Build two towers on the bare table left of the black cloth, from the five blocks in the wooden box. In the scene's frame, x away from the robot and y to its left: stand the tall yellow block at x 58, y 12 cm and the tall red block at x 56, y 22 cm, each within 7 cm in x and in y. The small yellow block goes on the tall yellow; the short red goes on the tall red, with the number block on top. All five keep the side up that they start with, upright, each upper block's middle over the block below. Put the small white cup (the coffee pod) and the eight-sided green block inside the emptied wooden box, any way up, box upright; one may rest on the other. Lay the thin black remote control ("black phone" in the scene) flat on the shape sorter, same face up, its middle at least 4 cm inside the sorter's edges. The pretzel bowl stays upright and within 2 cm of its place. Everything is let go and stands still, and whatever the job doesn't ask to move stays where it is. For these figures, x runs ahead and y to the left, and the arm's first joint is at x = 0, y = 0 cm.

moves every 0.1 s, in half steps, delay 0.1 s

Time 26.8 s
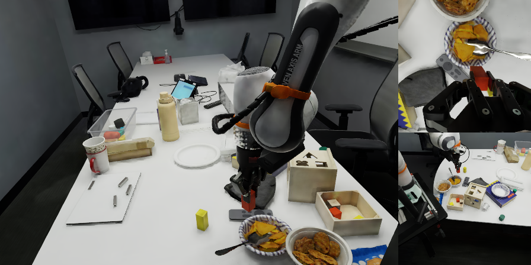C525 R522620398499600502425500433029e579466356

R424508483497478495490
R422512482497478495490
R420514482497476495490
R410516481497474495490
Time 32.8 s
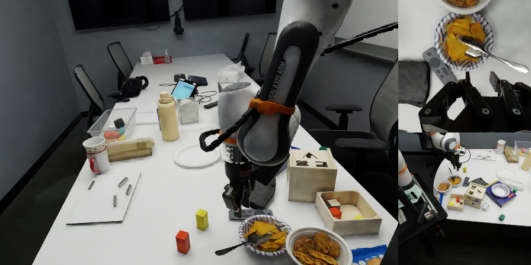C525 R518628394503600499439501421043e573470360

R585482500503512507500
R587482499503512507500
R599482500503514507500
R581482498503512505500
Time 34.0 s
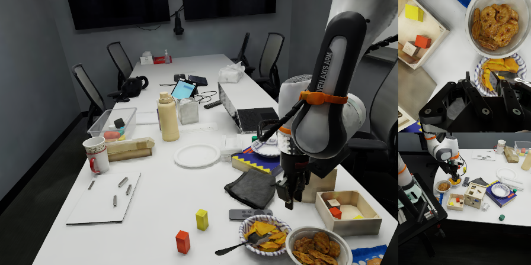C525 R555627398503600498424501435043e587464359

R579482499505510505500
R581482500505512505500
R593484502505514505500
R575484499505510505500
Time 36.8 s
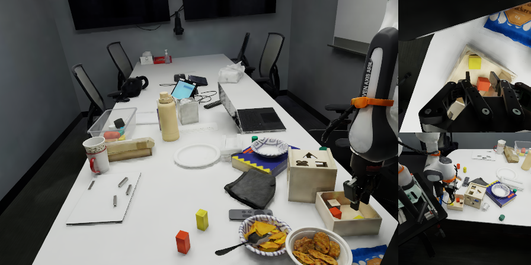C525 R601636402501600499412501453043e603469374

hold
R501498496
R499498494
R499498494
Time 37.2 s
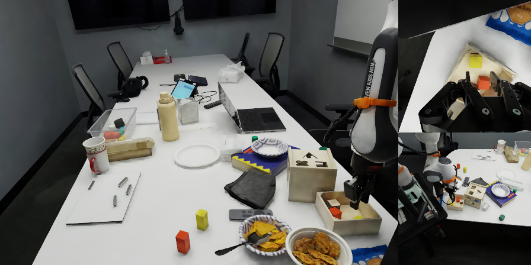C525 R601636402500600500412501452043e604469375

R499498496
hold
hold
hold
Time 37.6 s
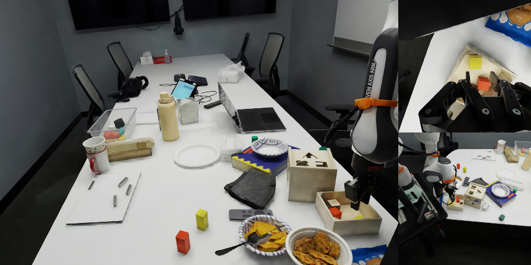C525 R601636402500600500412500453043e604469375

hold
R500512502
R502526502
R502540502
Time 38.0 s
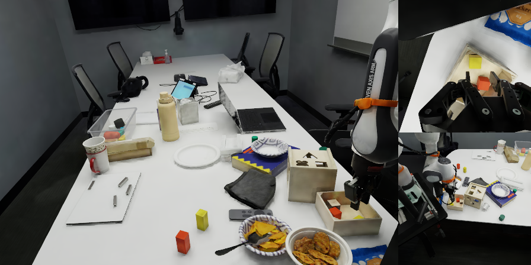C525 R601636402500600500412500453043e604469375

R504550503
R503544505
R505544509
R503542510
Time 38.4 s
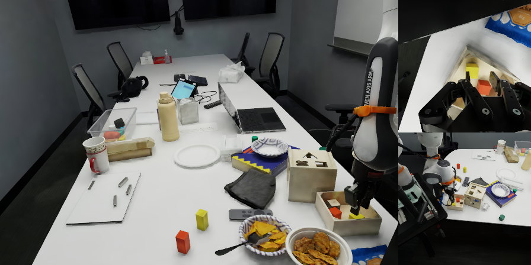C525 R601640401500600501412500453043e603473380

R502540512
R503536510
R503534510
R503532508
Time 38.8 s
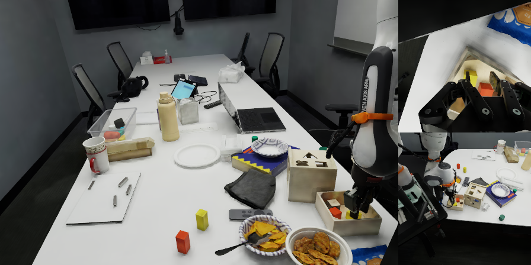C525 R601644401500600500412500453043e602477384

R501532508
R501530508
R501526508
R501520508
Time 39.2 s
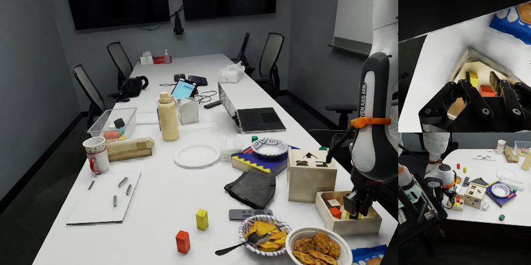C525 R601647401500600500412500453043e602480387

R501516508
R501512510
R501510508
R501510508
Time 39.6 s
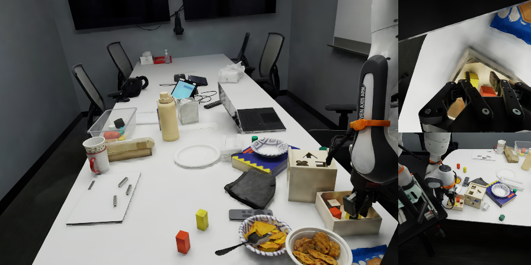C525 R601648401500600500412500453043e602481388

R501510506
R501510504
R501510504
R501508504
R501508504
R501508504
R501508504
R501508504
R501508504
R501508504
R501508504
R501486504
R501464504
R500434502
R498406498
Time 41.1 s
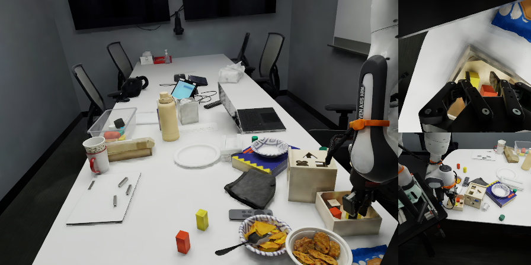C525 R601647402500600501412500453043e602480387

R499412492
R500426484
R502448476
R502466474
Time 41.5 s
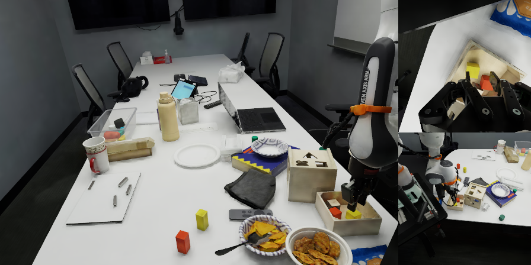C525 R601639405500600501412501453043e603473380

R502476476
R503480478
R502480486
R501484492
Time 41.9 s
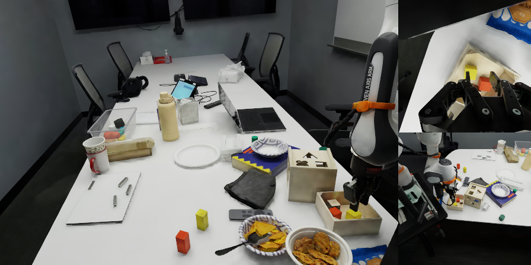C525 R601638402500600500412500453043e604470377

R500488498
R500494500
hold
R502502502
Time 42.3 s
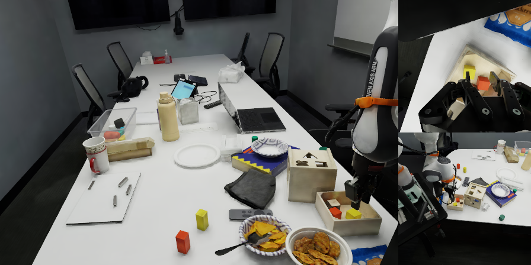C525 R601635401500600500412500453043e604468374

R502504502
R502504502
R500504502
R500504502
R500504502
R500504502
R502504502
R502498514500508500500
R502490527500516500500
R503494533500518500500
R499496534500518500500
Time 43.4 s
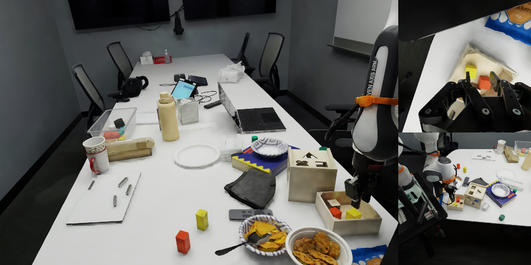C525 R602635403501600500410501456043e605468373

R494498529500516500500
R491502523500514502500
R489504521500514502500
R491508521500514502500
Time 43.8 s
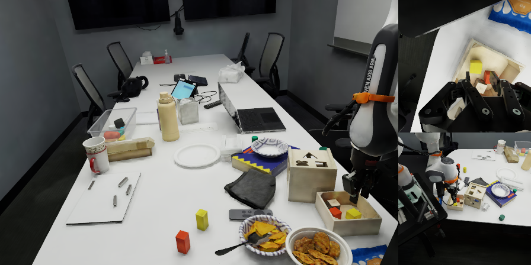C525 R603635407501600500408501461043e605468374

R491510517500512502500
R490510513498510500500
R489510506498508500500
R487508504498508500500
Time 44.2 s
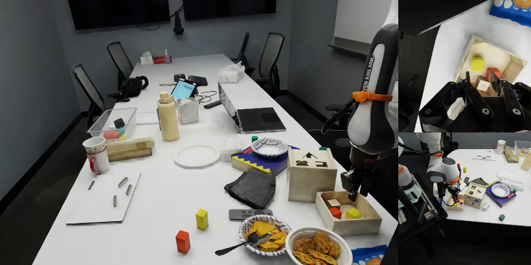C525 R603635409501600500407501464043e606468374

R486506502500506502500
R486506502
R488506502
R493504503
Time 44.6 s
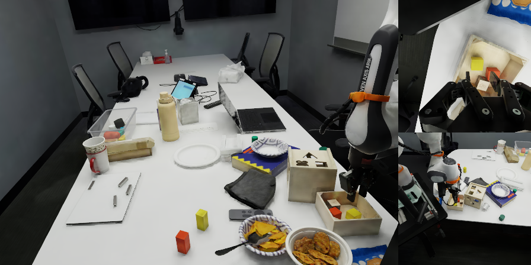C525 R602635409500600500406500465043e606469375

hold
hold
hold
hold
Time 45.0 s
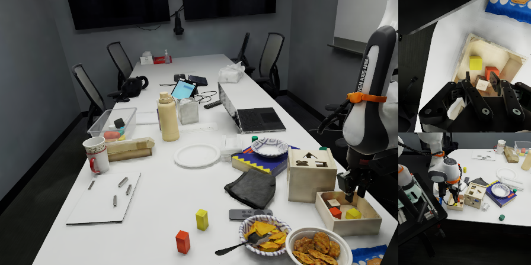C525 R601636409500600500406500466043e606469375

hold
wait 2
R501506496
R503514490500496500500
R503526490
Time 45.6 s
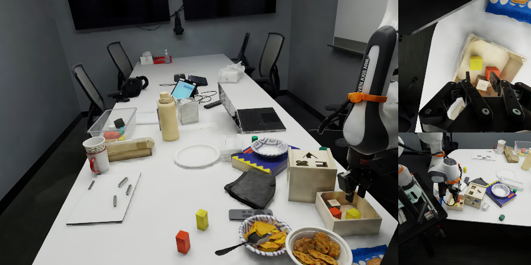C525 R602636409500600500406500467043e606470376

R503534492
R503542494
R504544501
R504536503
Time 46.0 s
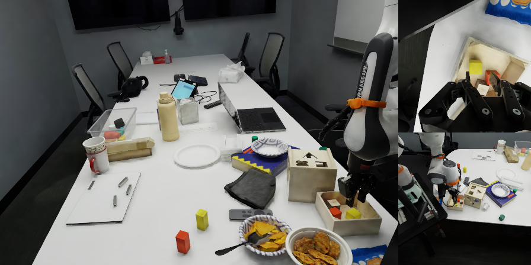C525 R601640408500600499406499467043e605472380

R503534505
R503530505
R503526505
R505522505
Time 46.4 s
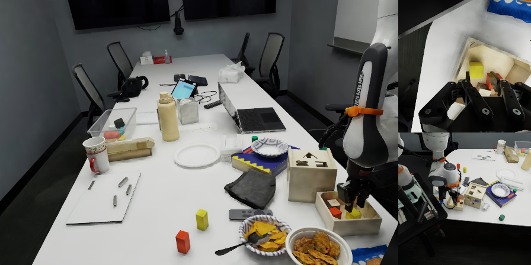C525 R601644408499600499406499467043e605477385

R505522505
R506522503
R506524503
R506518503
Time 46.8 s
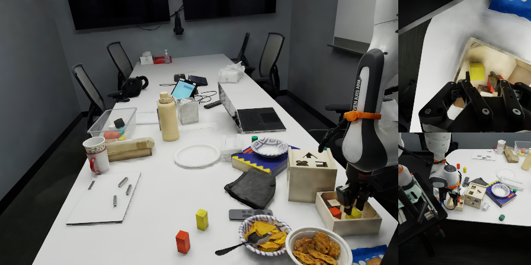C525 R601647408499600499406499467043e605479387

R506512503
R506508503
R506504503
R506502503
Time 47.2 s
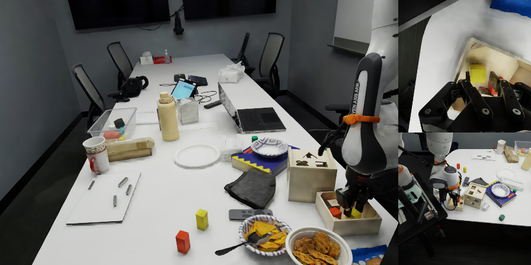C525 R601649408499600499406499467043e604481389

R506502503
R506500501
R506500501
hold
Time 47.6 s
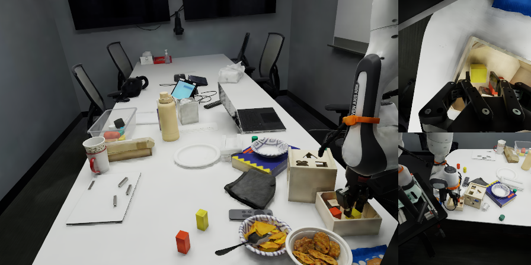C525 R602649408500600500406500465043e604482389

hold
hold
hold
hold
R500500500500500500460
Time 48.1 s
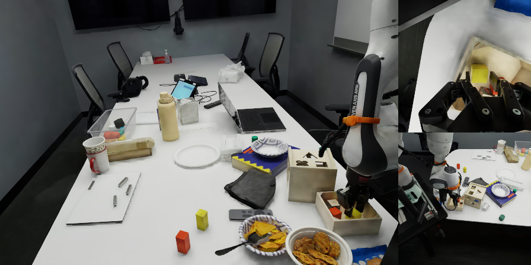C525 R602649408500600500406500465043e603482389

R500498500500500500460
R500498500500500500460
R498498500500502500469
R496474499500502500471
